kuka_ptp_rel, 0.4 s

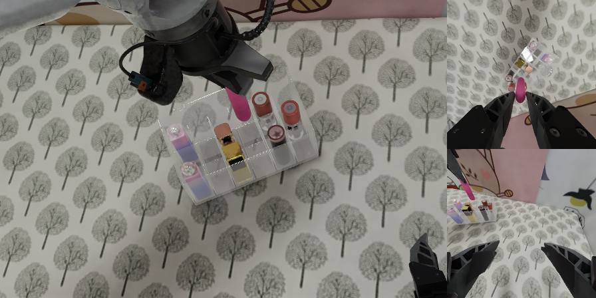R joints -117 -78 123 -135 -2 50 48, 363 -304 132, 79 20 -58, 27 -96 2, 79. L joints -23 -93 40 -60 10 -56 -36, 512 -55 170, 11 -7 -99, 44 90 -1, 18. Camera 170 -217 713, 42 26 -87, 14 -97 -21

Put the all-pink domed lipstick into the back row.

L: PTP_REL {A1 -4.59, A2 0.23, A3 3.89, A4 -3.10, A5 -18.59, A6 9.89, A7 -11.28}
L: GRIP(0.0)
